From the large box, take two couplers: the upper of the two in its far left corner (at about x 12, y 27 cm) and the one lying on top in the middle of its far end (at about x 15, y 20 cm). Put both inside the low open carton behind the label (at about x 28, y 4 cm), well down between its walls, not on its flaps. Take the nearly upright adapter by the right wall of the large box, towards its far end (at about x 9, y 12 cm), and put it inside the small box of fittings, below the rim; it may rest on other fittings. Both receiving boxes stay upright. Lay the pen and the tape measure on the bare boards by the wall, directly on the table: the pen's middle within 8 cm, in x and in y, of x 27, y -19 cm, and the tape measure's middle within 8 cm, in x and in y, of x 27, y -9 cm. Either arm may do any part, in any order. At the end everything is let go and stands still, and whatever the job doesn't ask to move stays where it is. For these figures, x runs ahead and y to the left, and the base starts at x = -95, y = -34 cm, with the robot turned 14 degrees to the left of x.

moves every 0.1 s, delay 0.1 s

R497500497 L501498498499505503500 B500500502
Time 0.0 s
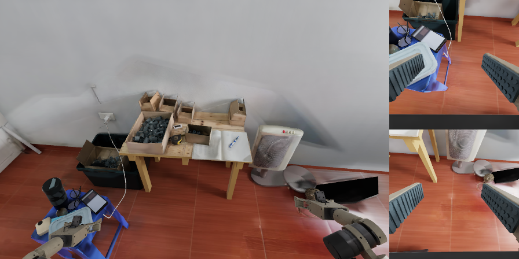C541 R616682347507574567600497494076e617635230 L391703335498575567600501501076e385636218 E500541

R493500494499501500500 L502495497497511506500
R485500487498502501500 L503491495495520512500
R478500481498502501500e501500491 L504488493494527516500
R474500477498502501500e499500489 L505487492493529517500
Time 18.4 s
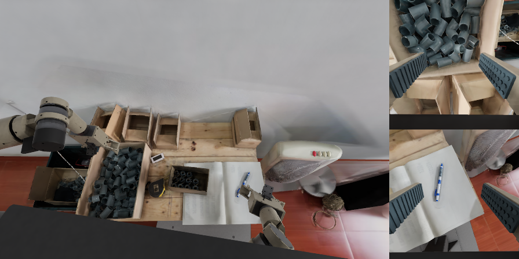C562 R551675281519588543591500458076e574625199 L406672321492600505401491510065e355600290 E508562

L491520510506503511474
L490520510506503511483
L492516508505503509482e517519490
L495512505503502507491e516521487
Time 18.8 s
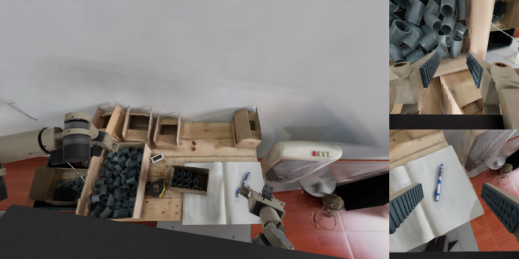C562 R551675281520588543591500458076e574624199 L401680326477596516404474514036e361608288 E508562

L495519503501500503495
L493524506
L492521504e504513485
L494517502e507516482
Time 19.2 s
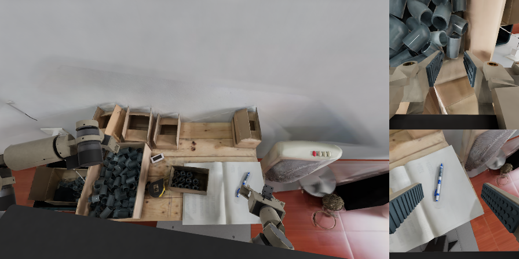C562 R551675281520588543591500458076e574624199 L399689329474595517405472513031e364613283 E508562

L499510499
hold
hold
hold
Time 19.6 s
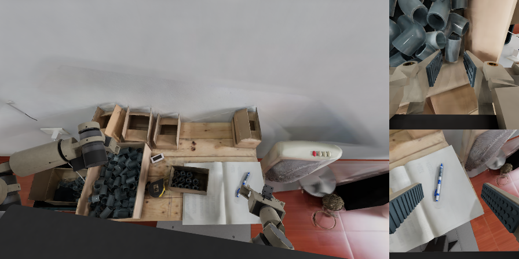C562 R551675281519588543591500458076e574624199 L398691328474595516405472513031e365616280 E508562

L498503501
L497506501500501500500
L498506500
L498505500e507510488
L498505500e508511487
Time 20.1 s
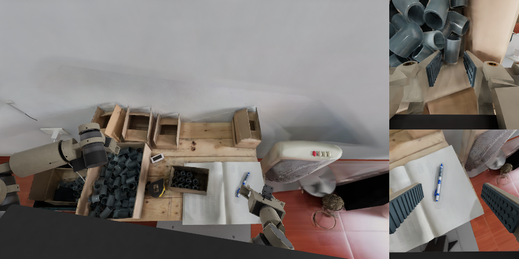C562 R551675281519588543591500458076e574624199 L397693329474595517405472514031e366617279 E508562

L500506498
L499504500
L499504500
L499505500e504505494
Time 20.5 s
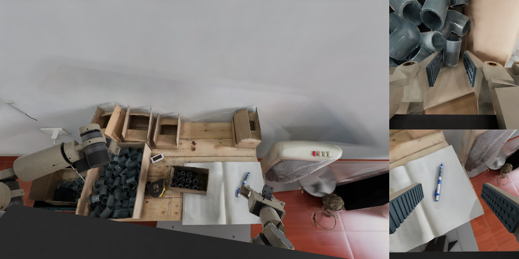C562 R551675281519588543591500458076e574624199 L397695329474595517405472514031e367619276 E508562

L499505499e505506493
L500505498
L500504499
L499504499
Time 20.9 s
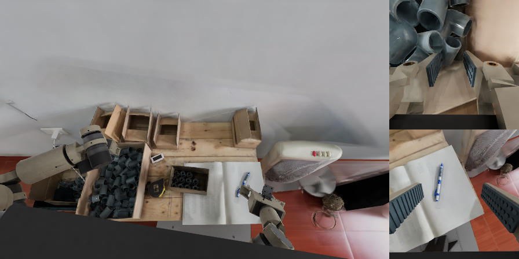C562 R551675281519588543591500458076e574624199 L397697329474595517405472514031e368621274 E508562

L499504499
L500504499
L500503499
L500503498
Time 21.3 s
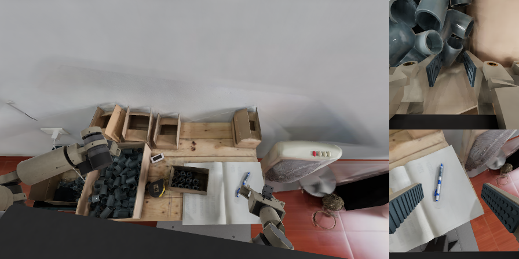C562 R551675281519588543591500458076e574624199 L396699328474595517405472514031e368621273 E508562

L500504498e504504494
L500503498e504504494
L500503498
L500502499500500500478
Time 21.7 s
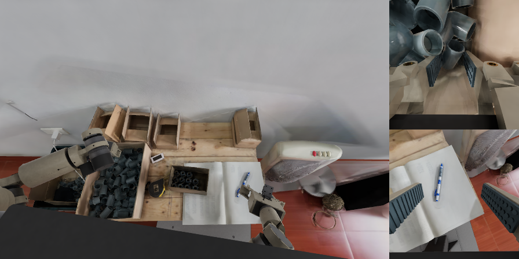C562 R551675281519588543591500458076e574624199 L396700328474595517405472514031e369622272 E508562

L500501499500500500478
L500500500500500500486
L500500500500500500486
L500500500500500500486
